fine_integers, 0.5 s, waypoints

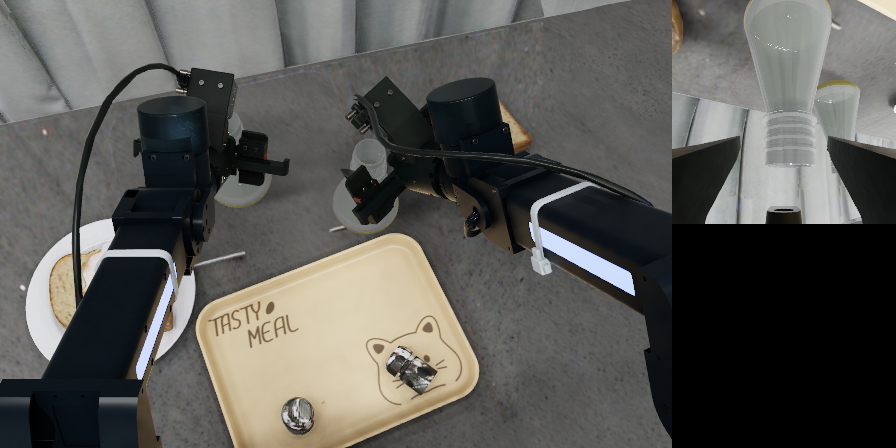R 561 -132 129, 65 38 -66, -49 87 0, 72. L 644 18 112, 69 -35 -64, 46 89 1, 43. Camera 186 25 839, 39 -12 -91, -29 -96 0
56070,-13186,12855,-5845,22260,2730,7181,64373,1790,11168,5433,22080,-2426,4307

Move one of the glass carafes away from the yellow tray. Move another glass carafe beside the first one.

56207,-13097,10827,-5902,22074,2870,1214,64392,1813,11162,5494,22024,-2467,0
